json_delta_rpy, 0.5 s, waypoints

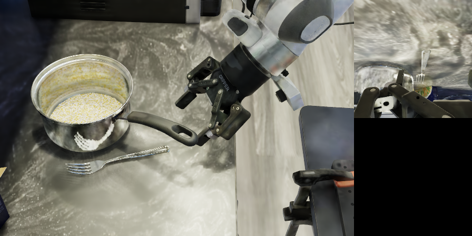R 406 -189 59, 67 26 -69, -35 94 0, 88. Camera 400 428 733, 3 -68 -73, -100 -4 0

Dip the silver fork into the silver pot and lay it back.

{"arm": {"position": {"x": 2.1, "y": -1.7, "z": 0.0}, "rotation": {"roll": -0.4, "pitch": 0.2, "yaw": 0.2}}}
